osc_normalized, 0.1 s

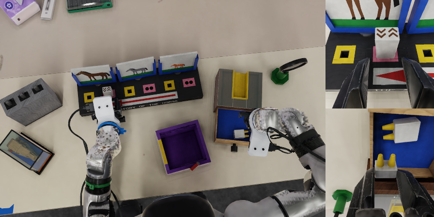R 264 -256 67, 23 -5 -97, 18 98 -1, 24. L 370 143 52, 86 4 -51, 5 -100 0, 37. Camera 70 17 958, 28 -3 -96, -11 -99 0

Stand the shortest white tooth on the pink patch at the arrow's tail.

[-0.012, -0.025, 0.000, -0.003, 0.013, -0.111, 1.00, 0.000, 0.000, 0.000, 0.000, 0.000, 0.000, 0.06]
